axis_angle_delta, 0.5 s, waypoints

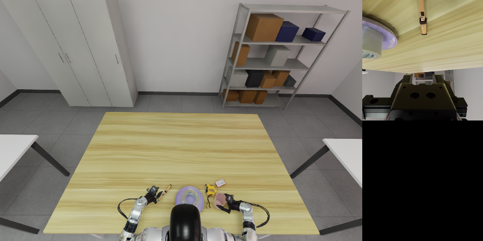R 230 -244 85, 43 75 -50, -86 51 1, 72. L 270 150 133, 66 -55 -51, 64 77 0, 31. Camera -99 28 1144, 71 -1 -71, 1 -100 2

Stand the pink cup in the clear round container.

right position: 0.0 0.5 2.4; rotation: 0.97 0.02 -0.25 0.1; gripper: 3.1
left position: 0.0 0.0 0.0; rotation: -0.57 -0.61 0.54 0.2; gripper: 3.2
